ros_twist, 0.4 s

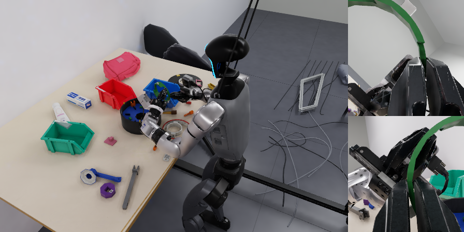R 255 -34 156, 31 87 37, 95 -29 -10, 5. L 276 -15 190, 12 -88 45, -62 29 73, 4. Camera -285 827 881, 40 -66 -64, -85 -52 0

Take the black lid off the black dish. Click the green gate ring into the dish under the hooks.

right_twist: {linear: {x: 0.000, y: 0.000, z: 0.000}, angular: {x: 0.00, y: 0.00, z: 0.00}}
right_gripper: {position: 0.000}
left_twist: {linear: {x: 0.001, y: 0.000, z: 0.002}, angular: {x: 0.00, y: 0.00, z: 0.01}}
left_gripper: {position: 0.019}
